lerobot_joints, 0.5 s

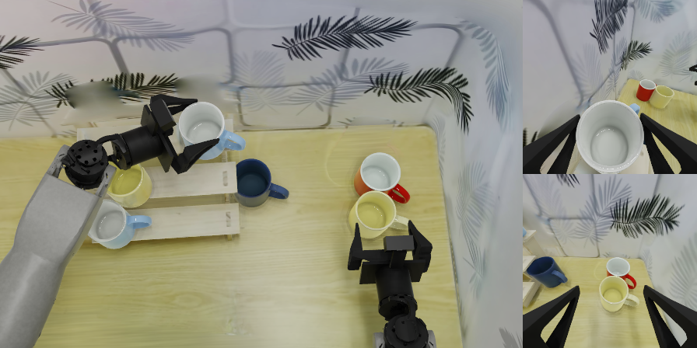R joints 32 -4 -3 125 -4 -27 -1, 436 -256 205, 92 -2 -40, -1 -100 2, 89. L joints 19 33 -31 -91 27 15 41, 629 53 261, 40 -87 -29, -91 -42 0, 81. Camera 252 -27 1292, 26 -2 -96, -5 -100 0
{"right_j1.pos": 31.8, "right_j2.pos": -4.3, "right_j3.pos": -2.7, "right_j4.pos": 125.1, "right_j5.pos": -3.9, "right_j6.pos": -26.9, "right_j7.pos": -0.6, "right_grip.pos": 99, "left_j1.pos": 19.4, "left_j2.pos": 33.3, "left_j3.pos": -31.2, "left_j4.pos": -90.8, "left_j5.pos": 26.7, "left_j6.pos": 14.9, "left_j7.pos": 40.7, "left_grip.pos": 90}

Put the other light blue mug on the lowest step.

{"right_j1.pos": 31.8, "right_j2.pos": -4.5, "right_j3.pos": -2.7, "right_j4.pos": 125.1, "right_j5.pos": -4.1, "right_j6.pos": -26.9, "right_j7.pos": -0.6, "right_grip.pos": 99, "left_j1.pos": 14.4, "left_j2.pos": 33.7, "left_j3.pos": -28.2, "left_j4.pos": -99.3, "left_j5.pos": 27.2, "left_j6.pos": 20.3, "left_j7.pos": 32.1, "left_grip.pos": 73}
